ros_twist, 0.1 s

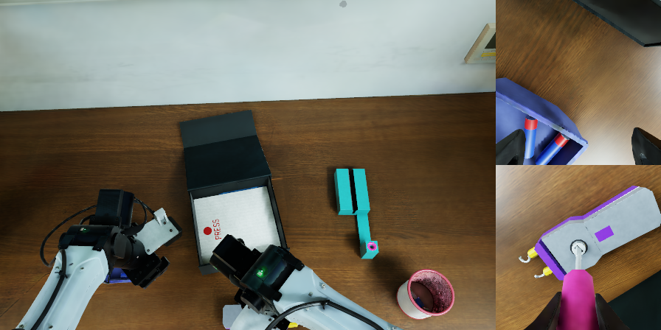R 186 -37 128, 0 -1 -100, 55 83 -1, 20. L 299 198 97, 15 -19 -97, -76 -65 1, 67. Camera 60 -7 941, 47 0 -88, -3 -100 -1

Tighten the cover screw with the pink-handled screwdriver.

right_twist: {linear: {x: -0.008, y: -0.006, z: -0.028}, angular: {x: -0.05, y: 0.05, z: 0.00}}
right_gripper: {position: 0.009}
left_twist: {linear: {x: 0.000, y: 0.000, z: 0.000}, angular: {x: 0.00, y: 0.00, z: 0.00}}
left_gripper: {position: 0.066}
